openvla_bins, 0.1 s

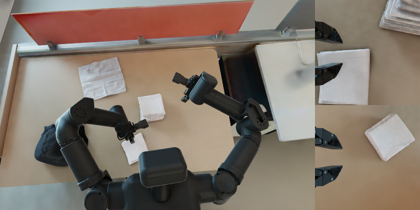R 164 -55 1187, -18 24 96, 42 -86 29, 38. L -170 208 1282, 1 34 94, 42 85 -31, 46. Camera 1441, 0 -35 -94

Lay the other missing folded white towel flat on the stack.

138 130 126 128 128 134 94 128 128 128 128 128 128 108
